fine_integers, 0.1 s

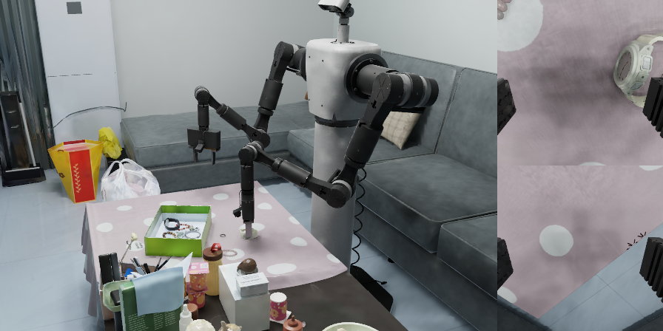R 465 -323 188, 1 0 -100, 72 -69 1, 80. L 422 127 67, -2 3 -100, -33 -94 -2, 80. Camera 984 1680 916, -32 -88 -34, -94 34 0
46486,-32313,18807,28861,12261,92,7979,42202,12680,6668,-30737,5286,380,8000

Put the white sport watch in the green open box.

46485,-32310,18807,28861,12262,92,7990,39585,6995,6049,-30682,6432,40,8000
